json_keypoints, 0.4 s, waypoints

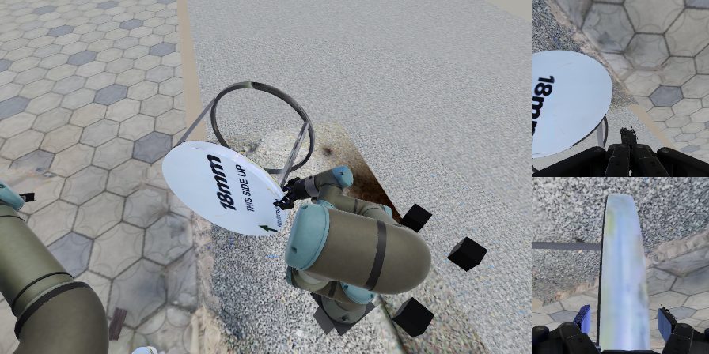R 426 -263 428, 55 44 -71, -61 79 2, 71. L 644 440 716, 46 -55 -70, 77 64 0, 1. Camera -69 118 1321, 53 -34 -77, -54 -84 0
{"right": {"points": [360.0, -315.6, 513.5, 453.8, -299.5, 427.3, 398.3, -226.9, 428.8]}, "left": {"points": [588.6, 505.2, 800.2, 651.6, 446.3, 716.2, 635.7, 432.9, 716.2]}}

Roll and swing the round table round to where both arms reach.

{"right": {"points": [371.5, -306.8, 522.4, 465.2, -290.7, 436.2, 410.0, -218.7, 437.5]}, "left": {"points": [588.8, 505.2, 800.2, 651.7, 446.2, 716.1, 636.1, 433.1, 716.2]}}
